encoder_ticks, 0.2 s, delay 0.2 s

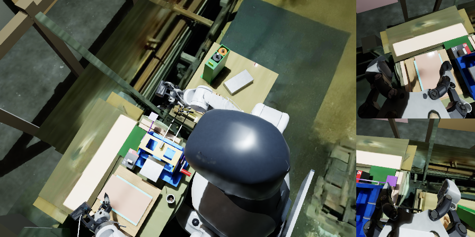R joints -90 -73 91 -127 -75 0 63, 456 -247 228, 81 11 -57, 16 -99 4, 120. L joints 89 -76 -111 -118 58 -26 -65, 449 338 232, 76 -23 -61, -28 -96 0, 120. Camera 150 125 1337, 15 -27 -95, -87 -50 0
1027,1212,3082,603,1192,2047,2765,120,3056,1185,786,709,2707,1752,1304,120

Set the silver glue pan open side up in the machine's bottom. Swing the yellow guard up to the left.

1034,1293,3062,654,1145,1953,2709,120,3145,1226,704,650,2586,1616,1334,103
